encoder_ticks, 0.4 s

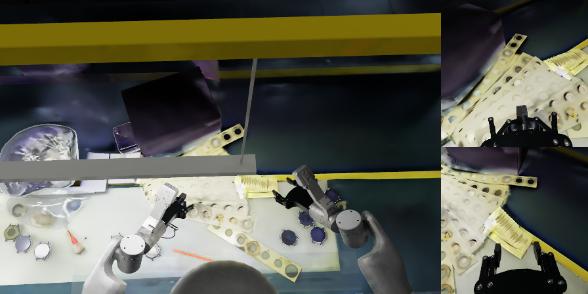R joints -21 48 -1 -125 33 39 17, 390 -189 134, 63 48 -61, 62 -79 2, 52. L joints 19 35 16 -126 -26 38 -1, 383 116 117, 71 -45 -55, -53 -85 0, 0. Camera 79 12 1181, 40 -2 -92, -5 -100 0
1815,2593,2034,630,2419,2494,2245,52,2262,2446,2227,613,1757,2480,2033,0

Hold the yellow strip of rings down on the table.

1808,2673,1998,660,2384,2409,2349,52,2273,2482,2303,642,1806,2398,1978,0
